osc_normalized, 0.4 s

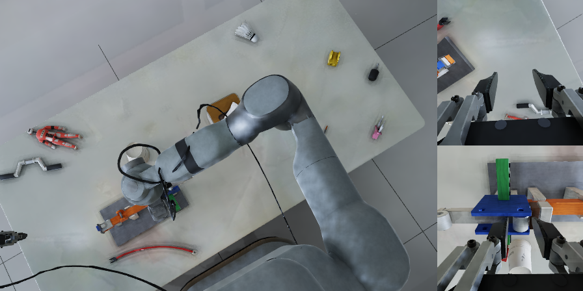R 373 78 134, 10 0 -99, -4 100 0, 33. L 443 476 189, 1 -24 -97, 46 86 -21, 44. Camera 143 0 1365, 21 -12 -97, -48 -88 0

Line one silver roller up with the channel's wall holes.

[-0.002, 0.001, 0.024, 0.000, 0.000, 0.000, 0.33, 0.000, 0.000, 0.000, 0.000, 0.000, 0.000, 0.11]
